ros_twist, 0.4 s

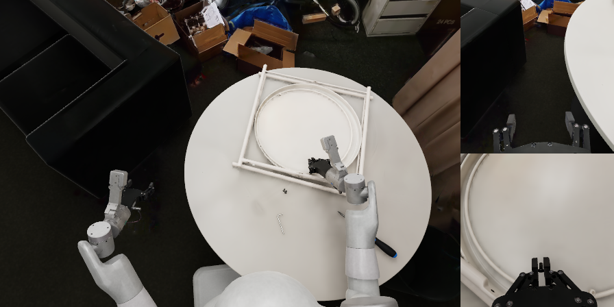R 508 -313 55, 68 20 -71, 27 -96 -1, 8. L 457 326 136, 77 -23 -59, -26 -97 4, 71. Camera 128 49 1113, 39 -4 -92, -11 -99 0

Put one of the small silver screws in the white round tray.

right_twist: {linear: {x: 0.068, y: -0.023, z: -0.046}, angular: {x: -0.01, y: 0.02, z: -0.02}}
right_gripper: {position: 0.000}
left_twist: {linear: {x: 0.000, y: 0.000, z: 0.000}, angular: {x: 0.00, y: 0.00, z: 0.00}}
left_gripper: {position: 0.071}
